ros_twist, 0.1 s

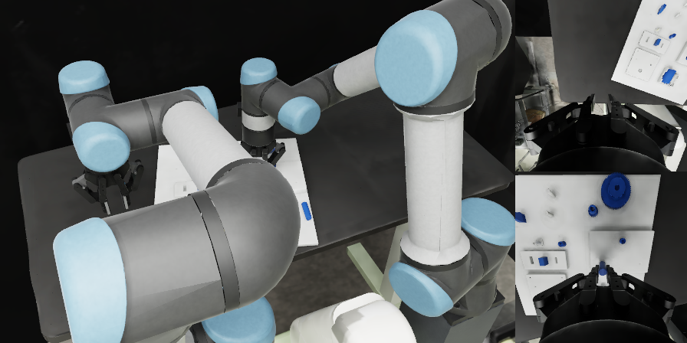R 447 15 69, -1 0 -100, -33 -94 0, 15. L 342 371 209, -1 0 -100, 0 -100 0, 27. Camera -441 413 974, 67 -30 -68, -41 -91 0

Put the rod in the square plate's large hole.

right_twist: {linear: {x: -0.019, y: 0.018, z: 0.067}, angular: {x: 0.00, y: 0.00, z: 0.00}}
right_gripper: {position: 0.000}
left_twist: {linear: {x: 0.000, y: 0.000, z: 0.000}, angular: {x: 0.00, y: 0.00, z: 0.00}}
left_gripper: {position: 0.027}
